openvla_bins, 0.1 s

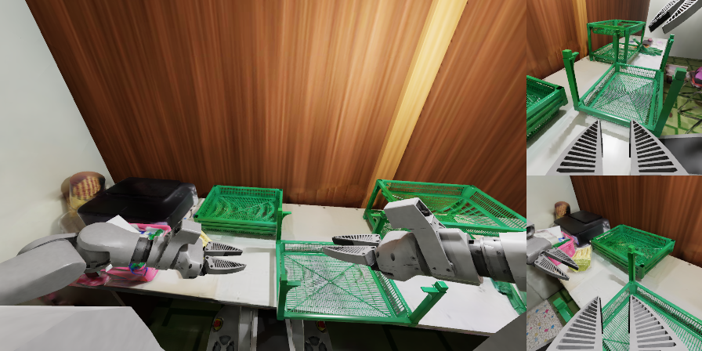R 177 176 453, -59 23 78, 74 -25 63, 40. L -72 251 538, 83 31 47, 31 44 -84, 41. Base. Camera 659, 0 -87 -50

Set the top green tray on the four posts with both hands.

123 118 138 126 136 130 90 116 116 135 122 111 123 88 128 128 128
